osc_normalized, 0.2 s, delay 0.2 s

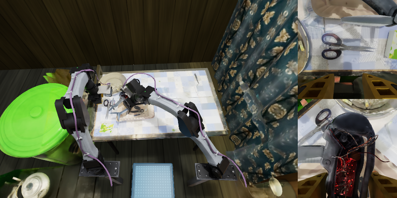R 382 176 89, 31 51 -80, 79 -61 -8, 50. L 369 341 128, 1 -20 -98, -100 -8 1, 34. Camera -141 28 926, 54 3 -84, 3 -100 -1

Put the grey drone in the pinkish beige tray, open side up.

[0.001, -0.003, 0.000, 0.005, -0.001, 0.002, 0.83, 0.000, 0.000, 0.000, 0.000, 0.000, 0.000, 0.27]
